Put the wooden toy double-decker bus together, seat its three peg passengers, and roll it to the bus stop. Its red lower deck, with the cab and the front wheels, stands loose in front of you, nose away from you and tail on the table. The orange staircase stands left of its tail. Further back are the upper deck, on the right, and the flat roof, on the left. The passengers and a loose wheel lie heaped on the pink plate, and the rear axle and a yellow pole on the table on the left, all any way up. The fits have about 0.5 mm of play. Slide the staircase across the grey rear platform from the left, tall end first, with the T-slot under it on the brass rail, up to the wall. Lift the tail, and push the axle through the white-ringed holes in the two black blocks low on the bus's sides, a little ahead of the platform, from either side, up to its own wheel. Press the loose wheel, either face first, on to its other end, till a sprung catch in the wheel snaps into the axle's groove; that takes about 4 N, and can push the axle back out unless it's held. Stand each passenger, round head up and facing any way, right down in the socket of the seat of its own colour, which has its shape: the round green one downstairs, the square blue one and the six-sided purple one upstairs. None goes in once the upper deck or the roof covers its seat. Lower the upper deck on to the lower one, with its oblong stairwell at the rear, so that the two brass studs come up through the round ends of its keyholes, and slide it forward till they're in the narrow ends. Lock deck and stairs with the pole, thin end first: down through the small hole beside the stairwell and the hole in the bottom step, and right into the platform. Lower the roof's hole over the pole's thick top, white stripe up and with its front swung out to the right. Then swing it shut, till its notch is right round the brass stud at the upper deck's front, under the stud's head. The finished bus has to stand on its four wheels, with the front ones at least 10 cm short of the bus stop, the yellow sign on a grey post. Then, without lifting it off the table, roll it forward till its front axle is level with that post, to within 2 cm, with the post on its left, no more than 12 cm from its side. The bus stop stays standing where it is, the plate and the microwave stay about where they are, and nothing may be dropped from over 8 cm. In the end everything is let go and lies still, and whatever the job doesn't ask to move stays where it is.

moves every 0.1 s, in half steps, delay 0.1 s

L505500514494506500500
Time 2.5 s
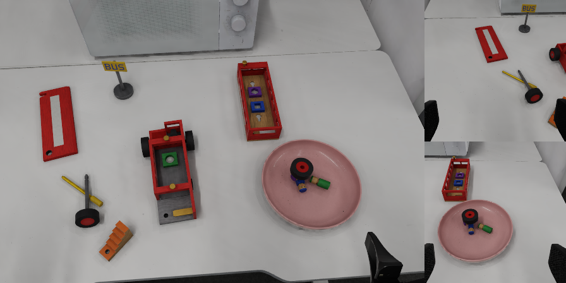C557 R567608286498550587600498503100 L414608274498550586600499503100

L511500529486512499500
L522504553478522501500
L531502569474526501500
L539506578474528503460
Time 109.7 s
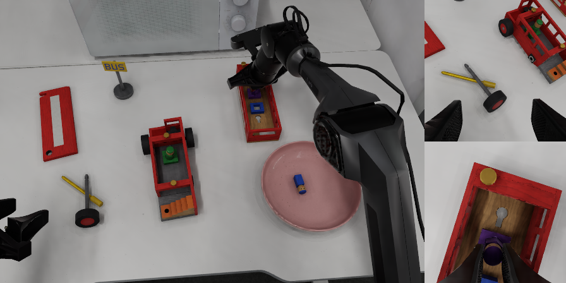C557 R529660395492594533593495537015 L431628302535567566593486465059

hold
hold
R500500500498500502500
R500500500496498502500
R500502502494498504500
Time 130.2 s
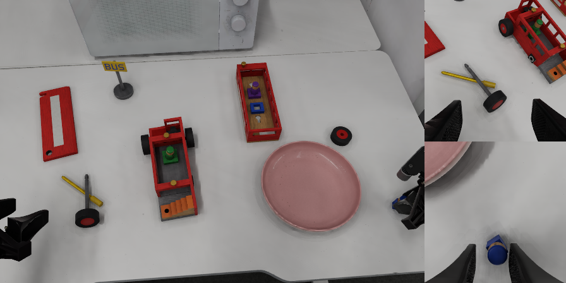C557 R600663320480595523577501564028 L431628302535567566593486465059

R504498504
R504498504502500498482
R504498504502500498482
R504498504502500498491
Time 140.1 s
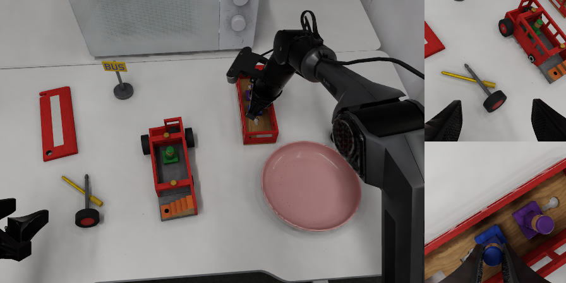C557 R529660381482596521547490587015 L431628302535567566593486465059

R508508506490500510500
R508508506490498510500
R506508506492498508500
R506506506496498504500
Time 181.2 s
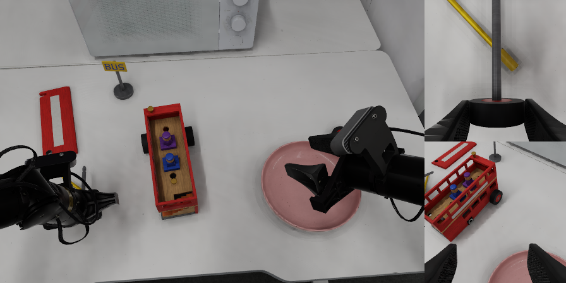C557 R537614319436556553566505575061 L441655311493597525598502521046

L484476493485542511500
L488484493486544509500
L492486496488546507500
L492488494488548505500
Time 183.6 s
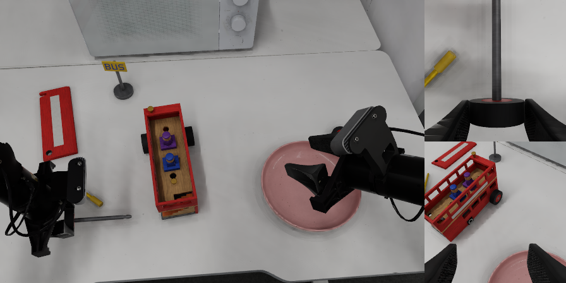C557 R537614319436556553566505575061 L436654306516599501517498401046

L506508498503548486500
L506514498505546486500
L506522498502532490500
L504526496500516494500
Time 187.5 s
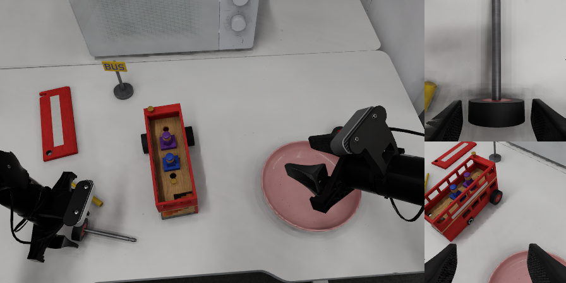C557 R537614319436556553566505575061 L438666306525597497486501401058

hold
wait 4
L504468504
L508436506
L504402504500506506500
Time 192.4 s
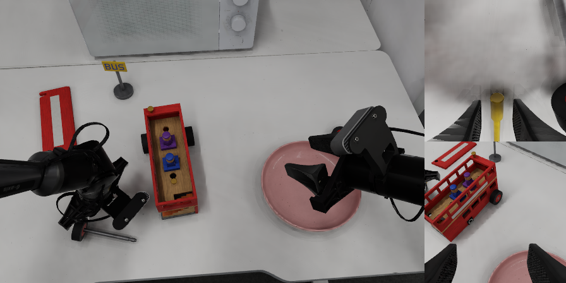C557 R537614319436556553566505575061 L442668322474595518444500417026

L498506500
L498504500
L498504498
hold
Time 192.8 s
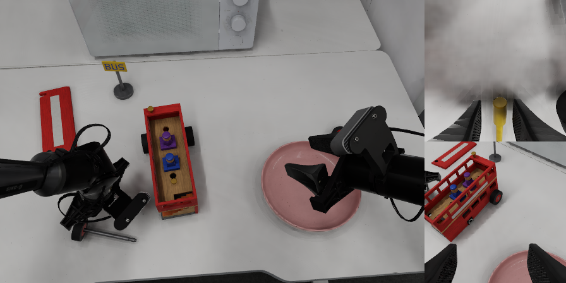C557 R537614319436556553566505575061 L443669322474595518443501418026

hold
L498500498500498500481
L498500498500498500481
L498500498500500500492
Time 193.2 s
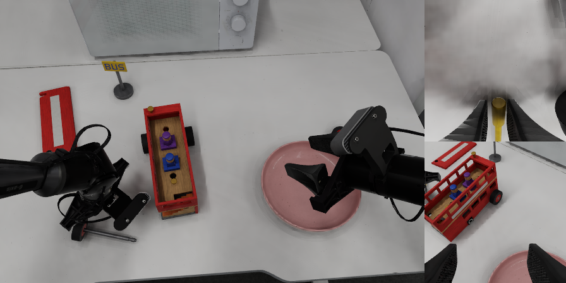C557 R537614319436556553566505575061 L443669322474595518444501417014

hold
hold
hold
L498500500500500500505
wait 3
L500476500
L500454500
L504434498506498496500
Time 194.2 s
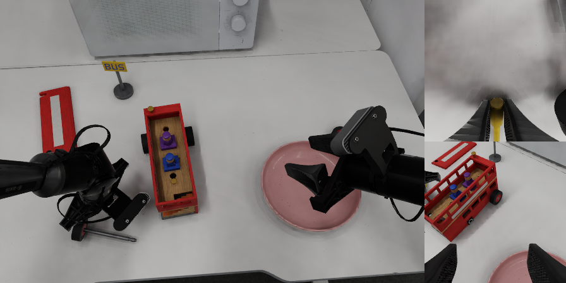C557 R537614319436556553566505575061 L442668322474595519443501418011

L508422498512498495500
L520428499525496485500
L526442495533496479500
L530452495535496472500
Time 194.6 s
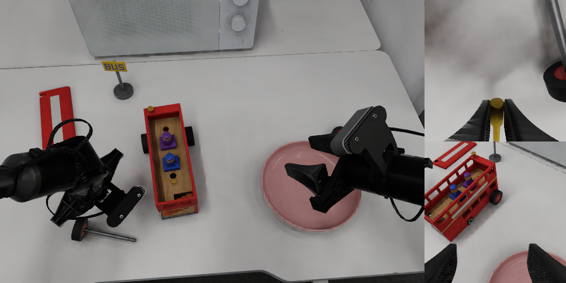C557 R537614319436556553566505575061 L443658321478594526444510418011

L536452502537498468500
L538452504536496464500
L540450504534496461500
L540450504532494457500
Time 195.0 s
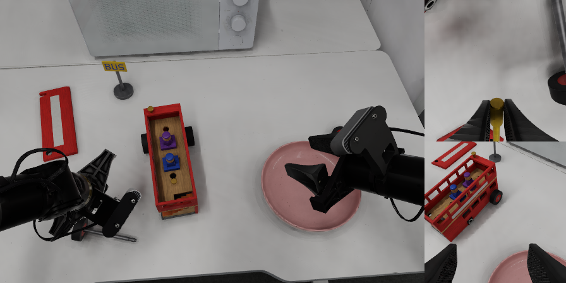C557 R537614319436556553566505575061 L447651320492590543450534420011

L538450504530494455500
L538450502526494453500
L538448502522496453500
L538448502518496451500
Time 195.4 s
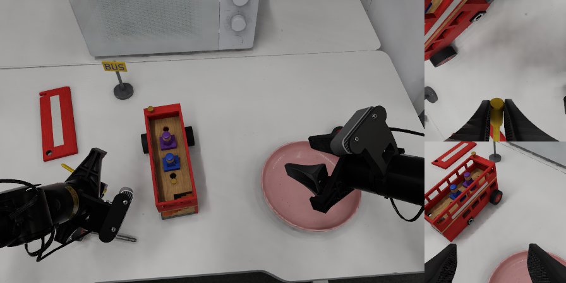C557 R537614319436556553566505575061 L452645319510582556462555426011

L538446502516494451500
L538448498510494448500
L538450496506496448500
L538448496504496448500
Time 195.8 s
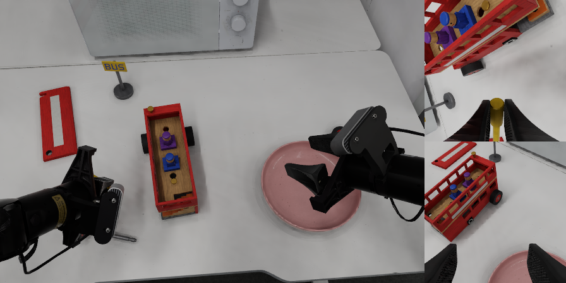C557 R537614319436556553566505575061 L457639318528573562479568430011

L538446496502496446500
L536440500500496446500
L536438502500496444500
L538438500496500446500
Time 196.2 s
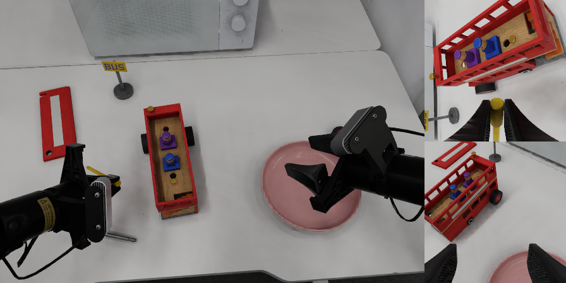C557 R537614319436556553566505575061 L462632317546563563500571430011

L538438496494502448500
L538438494488504447500
L538438494488508451500
L536438494484510453500
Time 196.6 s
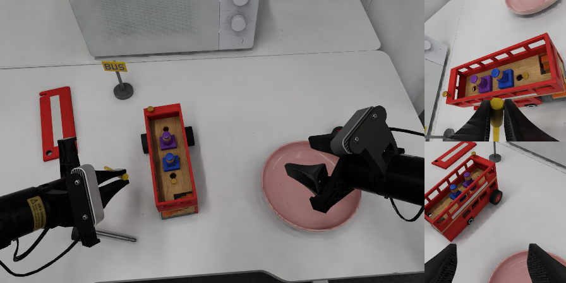C557 R537614319436556553566505575061 L467625316561551560518565426011

L538436494482510453500
L538434496478514457500
L538436496476516459500
L536442496472518463500
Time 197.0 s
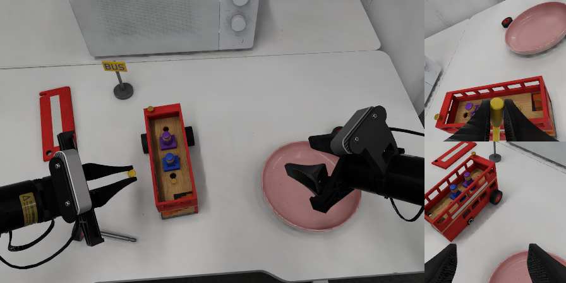C557 R537614319436556553566505575061 L473618313575542551527550418011

L536446496469522467500
L534448496467524473500
L532450495467526477500
L530464495467526481500
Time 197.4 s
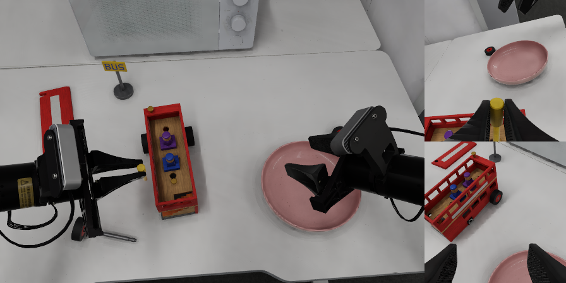C557 R537614319436556553566505575061 L478611312587536534524530408011

L528478495467526485500
L518498499478518491500
L510508502488510497500
L506510506
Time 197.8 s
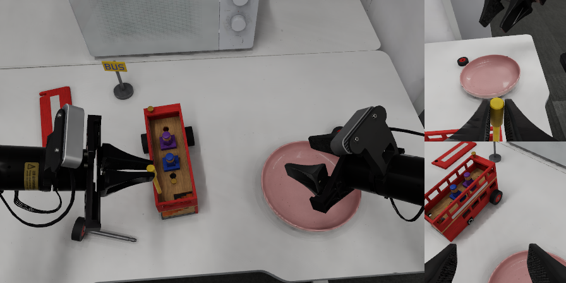C557 R537614319436556553566505575061 L482610310592535517513512402011

L504506510
L504506510
L504506508
L504508508500500498500
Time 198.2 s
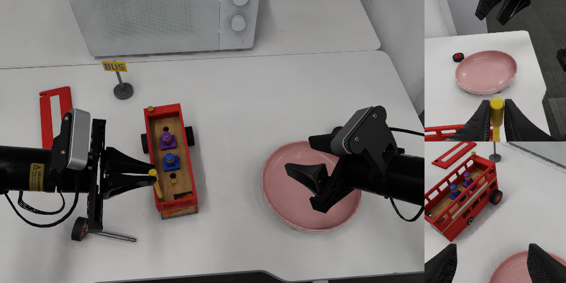C557 R537614319436556553566505575061 L482614310592536515512511401011

L504508508
L504502508
L502496508
L502492510
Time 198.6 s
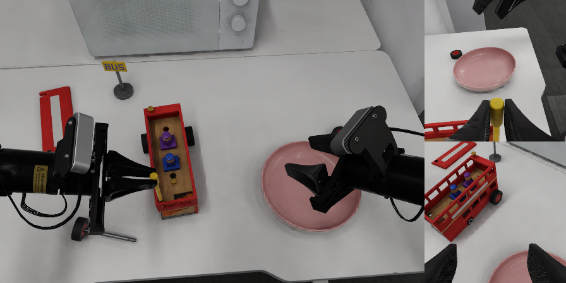C557 R537614319436556553566505575061 L482616310592537514511510401011

L502492510
L504492510
L504490510
L502492508
L502492506
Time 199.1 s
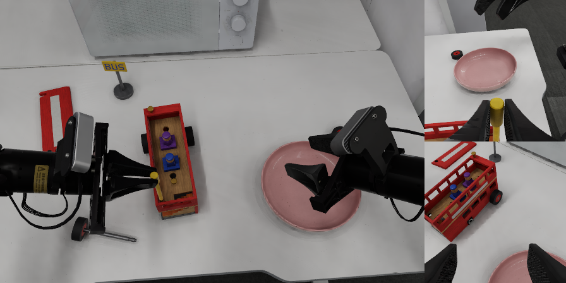C557 R537614319436556553566505575061 L482616310592536515512510401011

L502494504
L502494502
L502494502
L500496502
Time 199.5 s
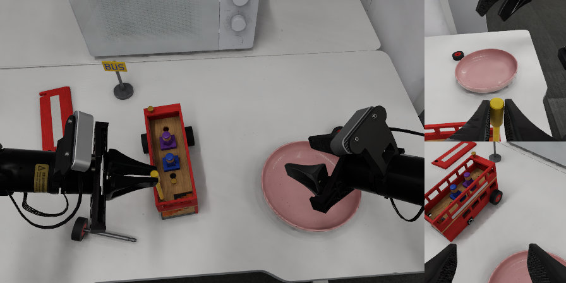C557 R537614319436556553566505575061 L482615311592536515512510401011

hold
hold
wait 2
L500508504
L498516506502500498500
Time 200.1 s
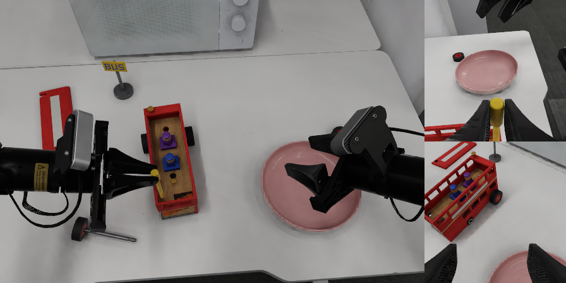C557 R537614319436556553566505575061 L482615311592535515512510401011

L498530508
L496536506
L496538502
L496530496
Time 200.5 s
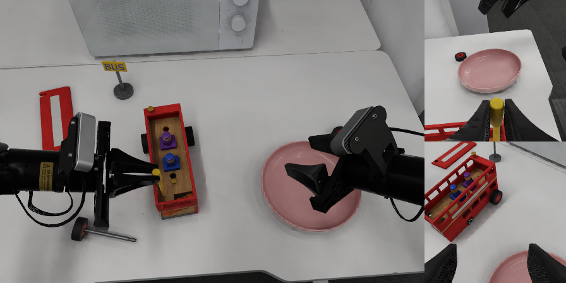C557 R537614319436556553566505575061 L482619313593534516512512401011

L498526496
L498524494
L498526494
L498526494
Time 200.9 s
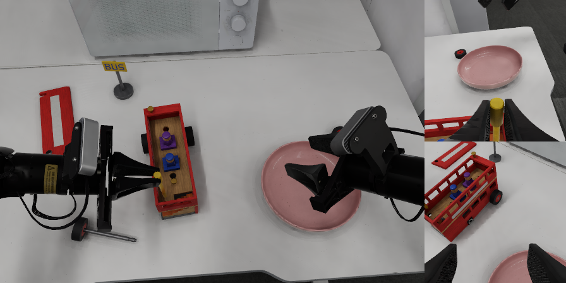C557 R537614319436556553566505575061 L482622313593534516512513402011

L496526494
L496526494
L496520494
L498512494
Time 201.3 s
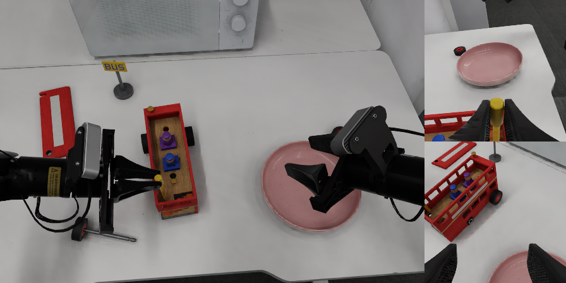C557 R537614319436556553566505575061 L482625314593534516512513402011

L498508492
L498508492
L498508492
L498508492
L498506494
L498504496
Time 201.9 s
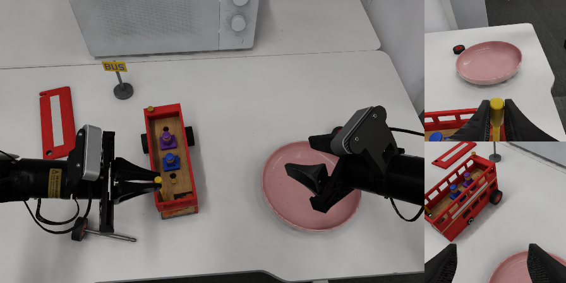C557 R537614319436556553566505575061 L482626313593534515512512401011

hold
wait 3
L500504498
L500506498498500502500
L500506498
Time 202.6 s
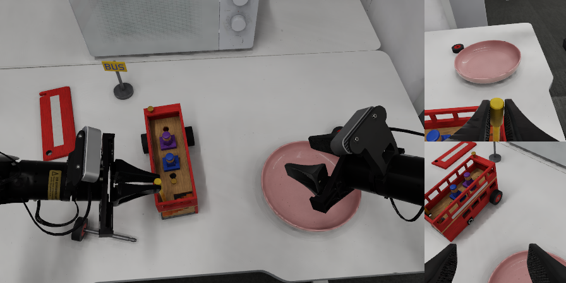C557 R537614319436556553566505575061 L482626313593535515512511401011

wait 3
L500504500
L500506502
L500508502
L500510502
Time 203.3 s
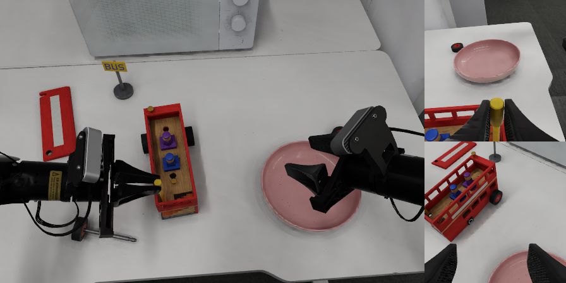C557 R537614319436556553566505575061 L482627312593535515512510401011

L500510502
L500510504
L500506502
L500504502
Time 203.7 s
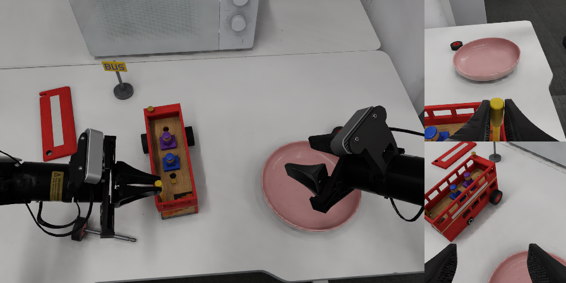C557 R537614319436556553566505575061 L482628313592535515512510401011

hold
hold
L498516502
L500528504
L500538504
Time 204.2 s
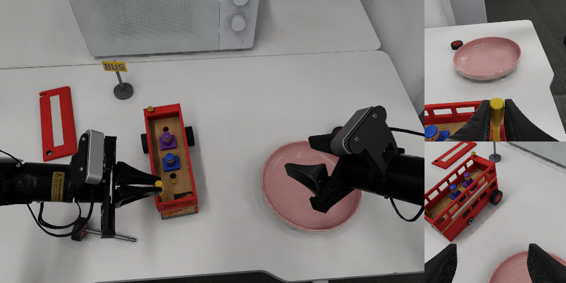C557 R537614319436556553566505575061 L482630313592535515512510401011

L500538504
L500524502
L502516502
L502512500
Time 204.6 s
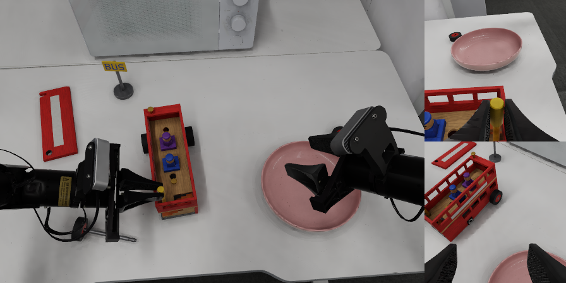C557 R537614319436556553566505575061 L482636313592536515512510401011

L502512500
L502512500
L502512502
L502512500
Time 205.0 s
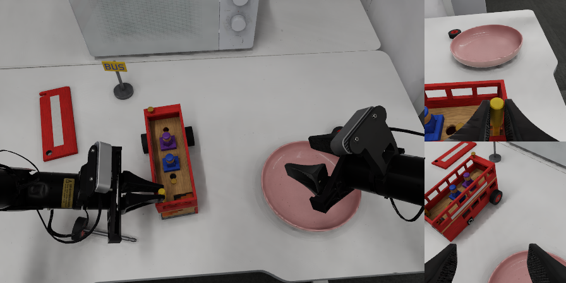C557 R537614319436556553566505575061 L482639314592536515512510401011

L500514500
L500512500
L500506500
hold
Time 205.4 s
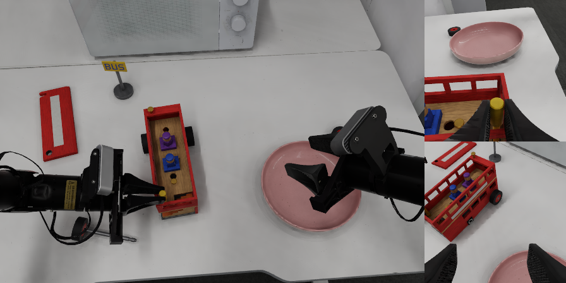C557 R537614319436556553566505575061 L482641314592536515512511401011

hold
hold
hold
hold
L502498500500500498514
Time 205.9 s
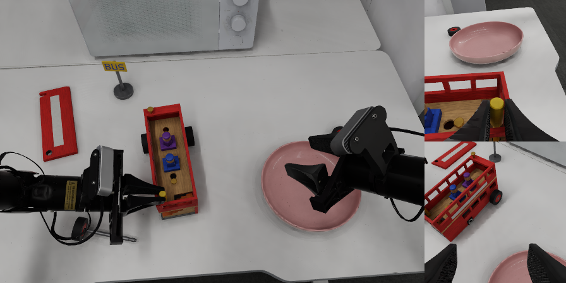C557 R537614319436556553566505575061 L481642314592536515512511401011

L502498500500500498510
L502498500500500498505
L500500500
hold
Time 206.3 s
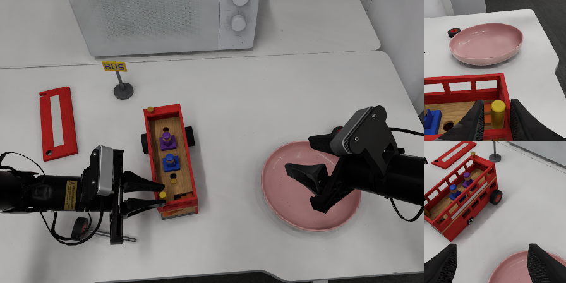C557 R537614319436556553566505575061 L482642314593535515512510401021

hold
L500490498
L500478496
L502466494502502502500
L502460494
L500474496
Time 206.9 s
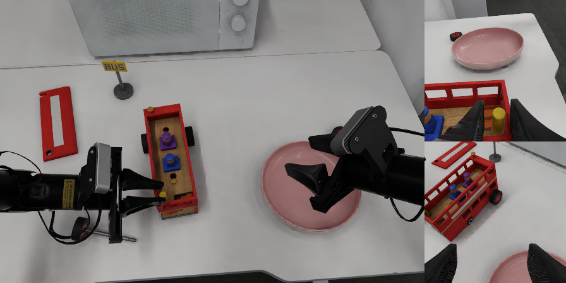C557 R537614319436556553566505575061 L482638314593534516513510401021

L500488498
hold
hold
hold
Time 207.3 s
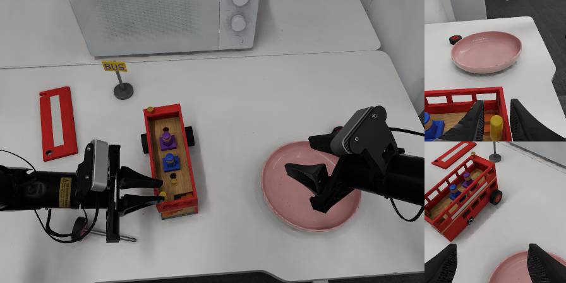C557 R537614319436556553566505575061 L482636313593534515513509401021

L494484508504496506500
L489468514504490510500
L475478527503476514500
L460496538503464516500
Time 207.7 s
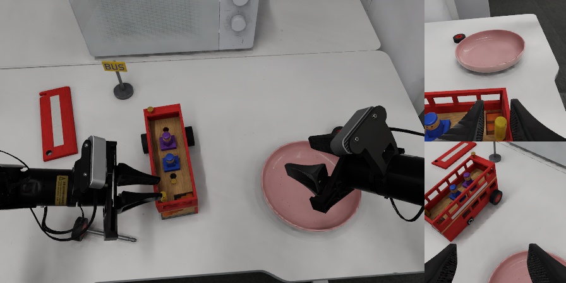C557 R537614319436556553566505575061 L480633314591537519515512402021

L452514544501458518540
L448520548501454518540
L444520552501454520540
L442520553499452520535
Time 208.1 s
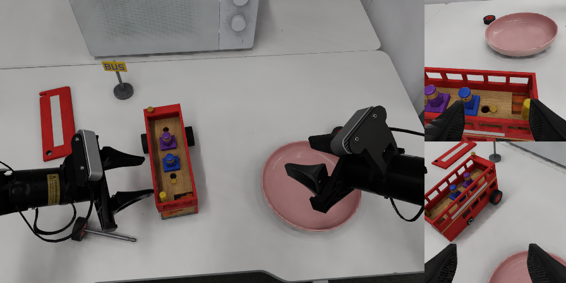C557 R537614319436556553566505575061 L474634321581545538534515407061

L440520553497454520522
L440520553497454520508
L438520553495454520500
L438522553493454520500
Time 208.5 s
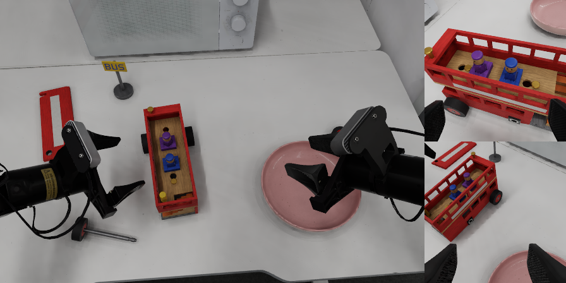C557 R537614319436556553566505575061 L464638329563554555555519419089

L435520555491454520500
L435516559489456518500
L437516559487456515500
L437520555485456515500
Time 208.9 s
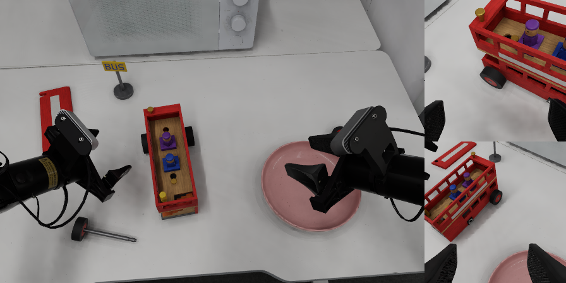C557 R537614319436556553566505575061 L454641338542563566571523433089

L438526551479456513500
L440530545477458511500
L440528545478456509500
L438526547478454507500
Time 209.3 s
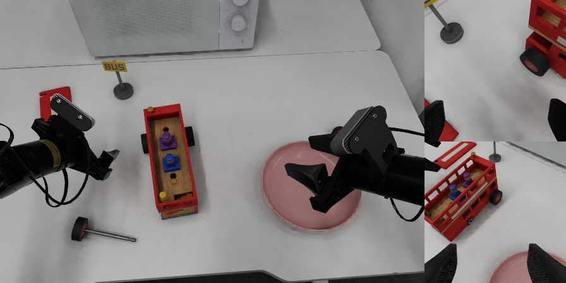C557 R537614319436556553566505575061 L443645346519573565584523451089

L434520553480450507500
L429518555484448505500
L428518553482452505500
L430520549480454503500
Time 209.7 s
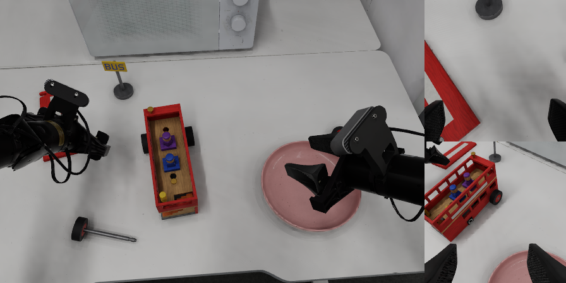C557 R537614319436556553566505575061 L435648354502580561593521470089

L434522545478456501500
L438524541476456497500
L440524539476456493500
L440522539476458489500
